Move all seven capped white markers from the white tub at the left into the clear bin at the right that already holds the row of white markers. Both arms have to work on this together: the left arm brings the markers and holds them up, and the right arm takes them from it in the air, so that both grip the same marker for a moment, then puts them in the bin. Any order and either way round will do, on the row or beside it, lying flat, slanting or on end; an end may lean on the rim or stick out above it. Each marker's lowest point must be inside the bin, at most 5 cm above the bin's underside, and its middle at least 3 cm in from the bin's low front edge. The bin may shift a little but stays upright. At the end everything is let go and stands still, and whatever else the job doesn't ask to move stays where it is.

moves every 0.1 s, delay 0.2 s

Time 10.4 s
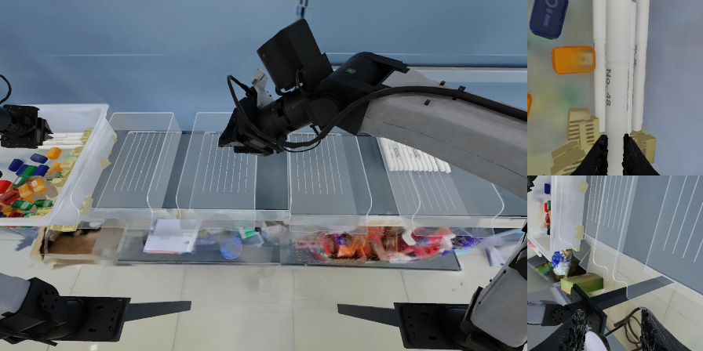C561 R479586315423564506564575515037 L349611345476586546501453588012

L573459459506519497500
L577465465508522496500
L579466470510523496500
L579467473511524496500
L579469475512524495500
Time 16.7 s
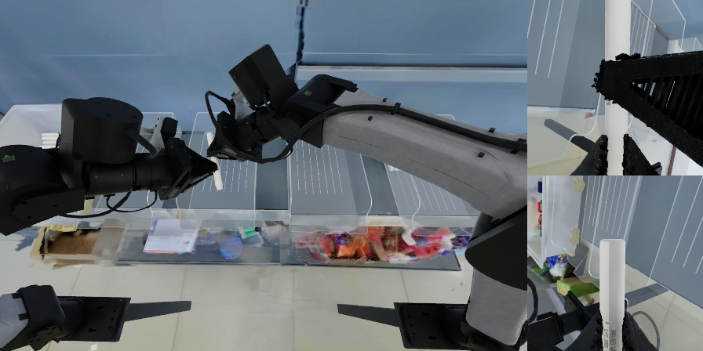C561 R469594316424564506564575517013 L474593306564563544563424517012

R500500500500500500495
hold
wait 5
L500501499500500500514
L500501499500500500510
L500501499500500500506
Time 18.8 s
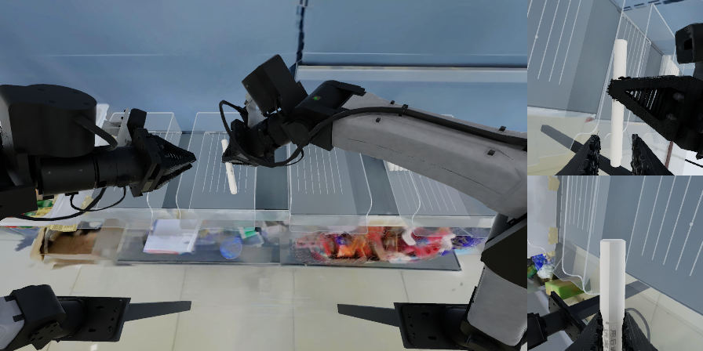C561 R481599317430571508571569514013 L458584307558562553559423524022

R591499490502502481490 L412519509486474509500
R593506487500502479490 L413518510486474509500
R593508486500502479490 L416514510487475508500
R593507484499502479490 L419509511489476507500
R593507483499501479490 L421510513489477507500
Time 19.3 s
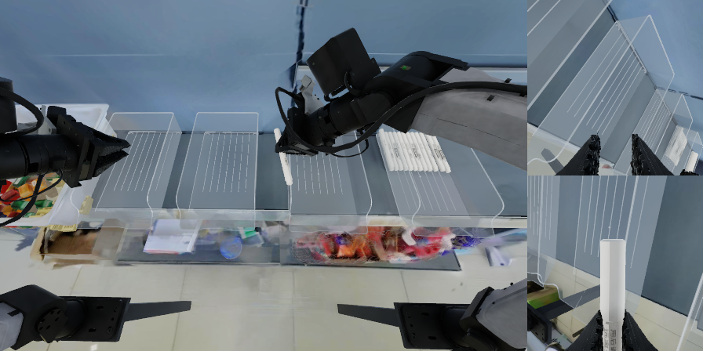C561 R509596320442580516582556512013 L426587314533571562550431553022

R592507482499501479490 L422515514488477508500
R592508480498501479490 L422519516487477507500
R591510479498501479490 L421519517488477508500
R590510478497500480490 L420521520489476508500
R589511477497500480490 L419522522489476509500
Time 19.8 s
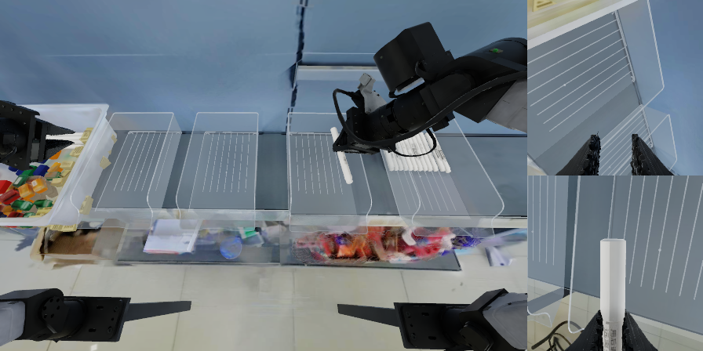C561 R540597322461589523592538507013 L395588322508578562530439573022

R588512477496499481490 L422528527489476508500
R586513476496499481490 L424532533491477508500
R584515476496499482490 L434543539493480508500
R582516475496498482490 L443551543495483507500
R576518476496497484490 L451556544497486507500
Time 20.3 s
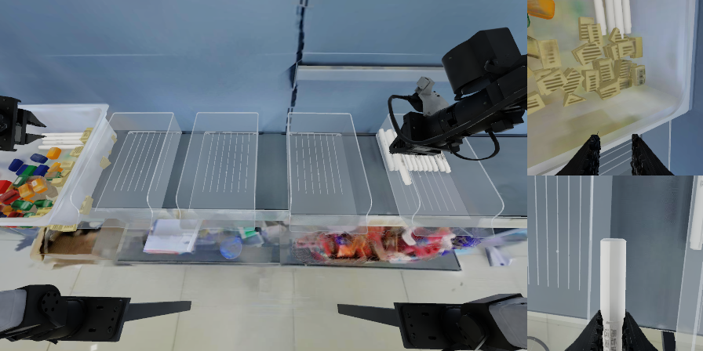C561 R577602323483595527598518499013 L365600335486586549508452587022

R571518478496497486490 L455558544499489506500
R557517482497496489490 L460551537501491506500
R546516487499495492490 L464544532502493506500
R531514489500495494490 L471532522502494505500
R521513489499495496490 L475524517501495505500
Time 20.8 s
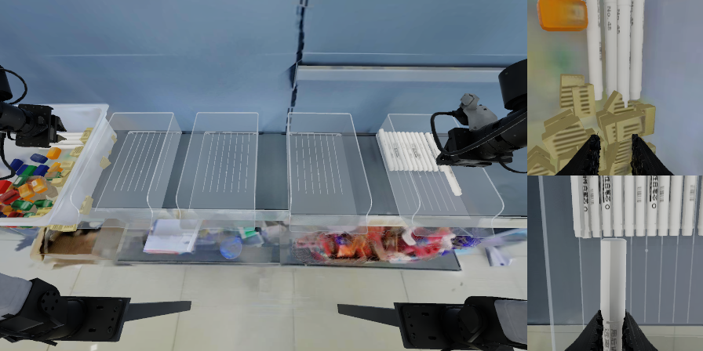C561 R602608320497597525600504495013 L355621349480588544501456590022

R511509489498496497490 L480515509500495505500
R505506489498496498490 L482511504499496504500
R502506488497497499490 L485510499498496504500
R501506486496498500490 L486511497498496503500
R501506486496499500490 L486512496497496503500
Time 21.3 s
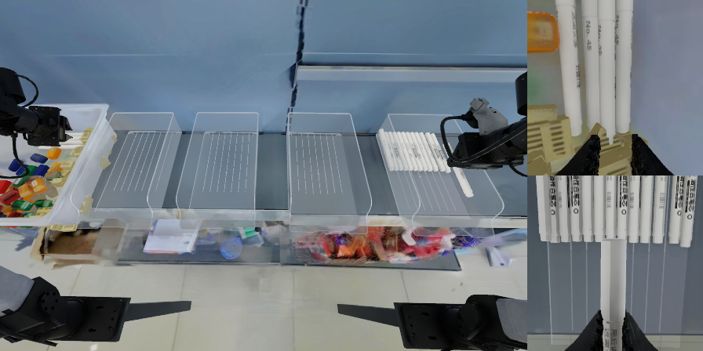C561 R609610321500596527600500499013 L351626356478586547501452588022

R501506485496499500490 L487513495497496503500
R500505487496499500490 L489512495497496502500
R500501490 L493508496497498501500
R499498493 L497504498
R499497494
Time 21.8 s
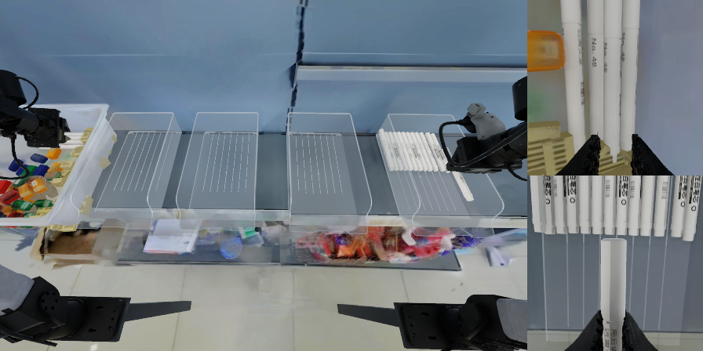C561 R609613319500597525600500500013 L348628355475586545499454589022

R499498494
R499499495
R499500496
R500501498
R500501499 L501501498
